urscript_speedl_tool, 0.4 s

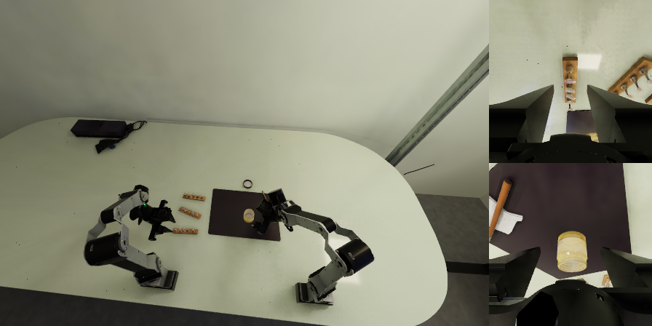R 82 849 369, -48 83 28, -51 -1 -86, 81. L -293 849 323, 44 90 -1, 4 0 100, 40. Camera 905, 2 78 63, 100 -3 0

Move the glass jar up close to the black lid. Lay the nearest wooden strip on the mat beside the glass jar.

speedl(in_tool([-0.006, 0.004, 0.022, 0.00, 0.00, 0.00]), a=5) # right
rq_move(21) # right
speedl(in_tool([0.011, 0.000, 0.019, 0.01, -0.12, 0.01]), a=5) # left
rq_move(141) # left
